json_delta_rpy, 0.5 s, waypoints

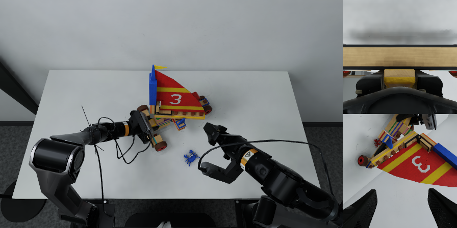R 206 -120 315, 70 40 -59, 11 76 64, 69. L 333 79 63, 37 -73 -57, 89 45 0, 31. Camera -4 14 884, 42 -1 -91, 1 -100 1

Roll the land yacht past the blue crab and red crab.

{"left": {"position": {"x": 9.0, "y": -24.4, "z": 26.5}, "rotation": {"roll": 0.3, "pitch": -1.3, "yaw": 1.5}, "grip": 0.16}}
